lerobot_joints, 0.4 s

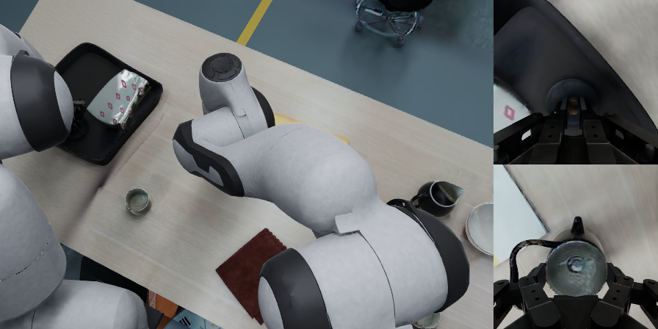R joints 31 34 14 -105 -11 138 124, 463 197 79, -1 0 -100, -88 48 1, 69. L joints 22 24 20 -135 -20 156 148, 364 599 35, 0 -1 -100, -71 70 -1, 12. Camera 105 -21 1024, 33 15 -93, 42 -91 0
{"right_j1.pos": 30.8, "right_j2.pos": 34.4, "right_j3.pos": 14.2, "right_j4.pos": -105.4, "right_j5.pos": -11.2, "right_j6.pos": 138.2, "right_j7.pos": 124.4, "right_grip.pos": 81, "left_j1.pos": 21.6, "left_j2.pos": 23.8, "left_j3.pos": 19.9, "left_j4.pos": -135.0, "left_j5.pos": -20.2, "left_j6.pos": 156.0, "left_j7.pos": 148.2, "left_grip.pos": 14}

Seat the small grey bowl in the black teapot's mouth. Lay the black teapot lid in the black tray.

{"right_j1.pos": 31.1, "right_j2.pos": 35.3, "right_j3.pos": 13.8, "right_j4.pos": -105.1, "right_j5.pos": -11.7, "right_j6.pos": 138.9, "right_j7.pos": 124.7, "right_grip.pos": 34, "left_j1.pos": 23.6, "left_j2.pos": 23.7, "left_j3.pos": 18.0, "left_j4.pos": -135.0, "left_j5.pos": -18.7, "left_j6.pos": 156.5, "left_j7.pos": 147.0, "left_grip.pos": 0}
